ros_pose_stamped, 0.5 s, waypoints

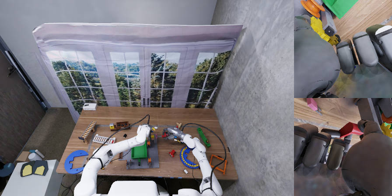R 580 -182 109, -3 50 -86, -100 -5 0, 16, tips -68 -149 224, -68 -174 226, -35 -148 128, -15 -150 123, 1 -156 117. L 570 -54 109, -26 14 -95, 96 11 -25, 60, tips -63 137 222, -66 211 222, -27 155 120, -5 155 118, 13 161 109. Camera -129 -55 1312, 70 1 -71, 1 -100 -1
right_pose: {position: {x: 0.5798, y: -0.1824, z: 0.1086}, orientation: {x: -0.699, y: 0.665, z: 0.191, w: 0.179}}
right_gripper: {position: 0.0157}
right_thumb: {thumb_x: -0.0681, thumb_y: -0.1494, thumb_z: 0.2239}
right_index: {index_x: -0.0679, index_y: -0.1739, index_z: 0.2259}
right_middle: {middle_x: -0.0346, middle_y: -0.1476, middle_z: 0.1281}
right_ring: {ring_x: -0.0148, ring_y: -0.1498, ring_z: 0.1226}
right_little: {little_x: 0.0011, little_y: -0.1559, little_z: 0.1174}
left_pose: {position: {x: 0.5695, y: -0.0540, z: 0.1092}, orientation: {x: -0.665, y: -0.732, z: 0.037, w: 0.147}}
left_gripper: {position: 0.0597}
left_thumb: {thumb_x: -0.0628, thumb_y: 0.1373, thumb_z: 0.2219}
left_index: {index_x: -0.0656, index_y: 0.2110, index_z: 0.2219}
left_middle: {middle_x: -0.0271, middle_y: 0.1551, middle_z: 0.1199}
left_ring: {ring_x: -0.0051, ring_y: 0.1547, ring_z: 0.1177}
left_little: {little_x: 0.0132, little_y: 0.1610, little_z: 0.1089}

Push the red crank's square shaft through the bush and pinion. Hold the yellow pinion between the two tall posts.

right_pose: {position: {x: 0.5778, y: -0.1744, z: 0.1086}, orientation: {x: -0.699, y: 0.666, z: 0.190, w: 0.178}}
right_gripper: {position: 0.0000}
right_thumb: {thumb_x: -0.0679, thumb_y: -0.1494, thumb_z: 0.2239}
right_index: {index_x: -0.0678, index_y: -0.1736, index_z: 0.2258}
left_pose: {position: {x: 0.5697, y: -0.0538, z: 0.1094}, orientation: {x: -0.665, y: -0.731, z: 0.038, w: 0.146}}
left_gripper: {position: 0.0183}
left_thumb: {thumb_x: -0.0629, thumb_y: 0.1371, thumb_z: 0.2219}
left_index: {index_x: -0.0654, index_y: 0.2105, index_z: 0.2219}
left_little: {little_x: 0.0132, little_y: 0.1610, little_z: 0.1088}
